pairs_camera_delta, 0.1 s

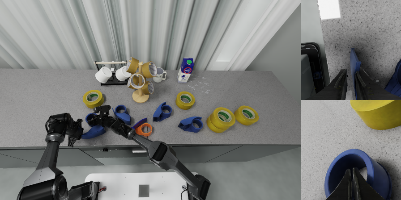R -346 106 791, -79 -15 59, 61 -7 79, 0. L -396 203 719, -14 51 85, 6 -85 52, 11. Camera 783, 4 -57 -82

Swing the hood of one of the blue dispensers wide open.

R: position x=+1 y=+3 z=+4 rotation rx=-0.6 ry=+0.8 rz=-0.7 | L: position x=+6 y=+15 z=+1 rotation rx=-1.3 ry=-3.1 rz=-5.1 grip=-1
